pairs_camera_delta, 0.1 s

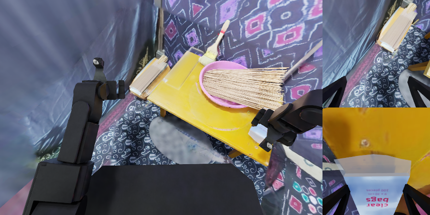R 395 90 547, 11 39 91, -74 -57 34, 82. L -207 -77 580, -1 -20 98, 100 -1 1, 99. Base. Camera 805, 0 -50 -86

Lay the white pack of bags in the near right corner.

R: position x=+2 y=-5 z=-3 rotation rx=+0.6 ry=+0.0 rz=+0.2 grip=-4 | L: position x=+0 y=+0 z=+0 rotation rx=+0.0 ry=-0.1 rz=+0.0 grip=+1 | base forward=+0 left=+0 turn_left=+0.0
